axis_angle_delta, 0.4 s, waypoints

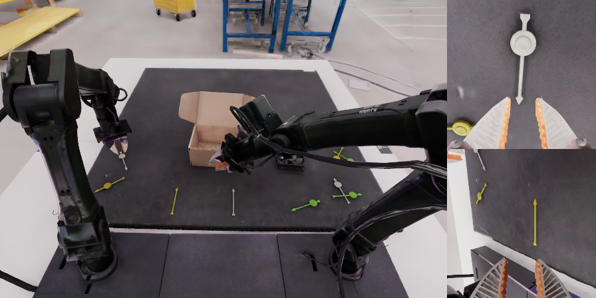R 213 20 156, 19 71 -67, -4 -68 -73, 22. L 362 347 65, -1 0 -100, 52 -85 -1, 18. Camera -220 2 629, 72 0 -69, 0 -100 0

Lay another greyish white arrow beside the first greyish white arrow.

right position: 0.0 0.0 0.0; rotation: 0.76 -0.65 0.06 0.1; gripper: 2.2
left position: -0.1 0.0 -0.6; rotation: -0.05 -0.12 -0.99 0.5; gripper: 3.2
